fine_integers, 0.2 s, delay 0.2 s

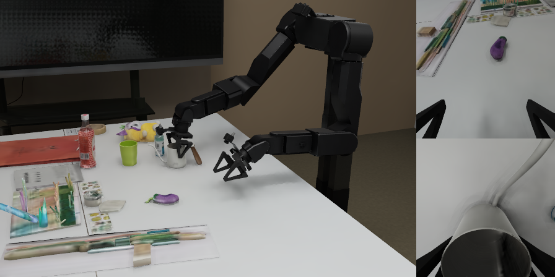R 691 -69 58, 21 1 -98, 16 -99 3, 73. L 617 259 93, 86 7 -51, 1 -99 -11, 99. Base. Camera 1133 1698 779, -29 -89 -34, -95 31 0
69112,-6863,5770,31048,2479,3258,7327,61700,25874,9285,-26398,672,-15013,9935,0,0,0

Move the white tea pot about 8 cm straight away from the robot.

69550,-5859,5668,31217,2690,3436,6096,61699,25874,9285,-26398,672,-15013,9935,-18,0,1
